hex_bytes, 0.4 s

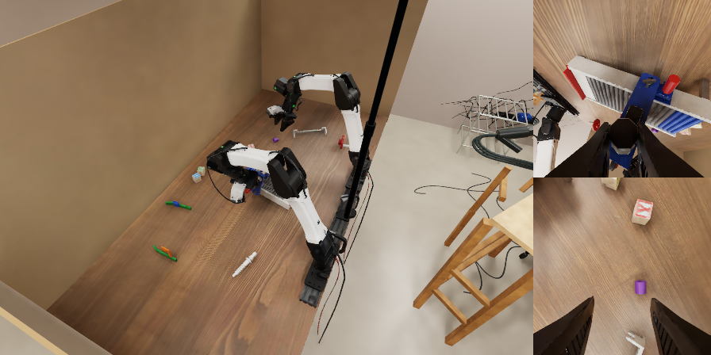R 61 910 1235, -35 93 -12, -49 -8 87, 53. L -52 903 839, 43 83 36, -85 24 47, 22. Camera 1046, 0 72 70, 100 0 0

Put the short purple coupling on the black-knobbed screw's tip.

6DA9039938CD72D7E0699800800800800800800FFF
